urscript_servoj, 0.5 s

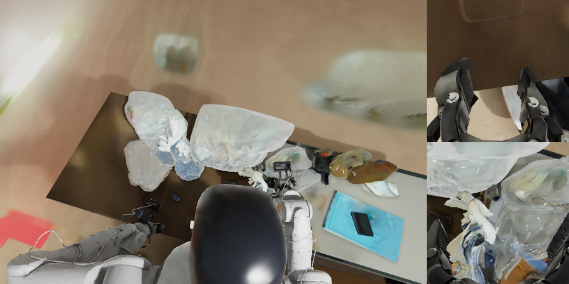R joints -89 -75 91 -126 -75 1 63, 462 -250 227, 82 11 -57, 13 -99 1, 120. L joints 93 -9 -42 -124 22 23 -15, 240 289 57, 42 -22 -88, -34 -94 8, 52. Camera 33 29 1273, 48 2 -88, 6 -100 2
servoj([-1.5517, -1.3036, 1.5939, -2.2025, -1.3042, 0.0139, 1.0975]) # right
rq_move(0) # right
servoj([1.6229, -0.1601, -0.7327, -2.1670, 0.3919, 0.3982, -0.2677]) # left
rq_move(144) # left

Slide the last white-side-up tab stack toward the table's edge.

servoj([1.2818, -0.5365, -0.6790, -2.0433, 0.8444, -0.3212, -0.9013]) # left
rq_move(143) # left
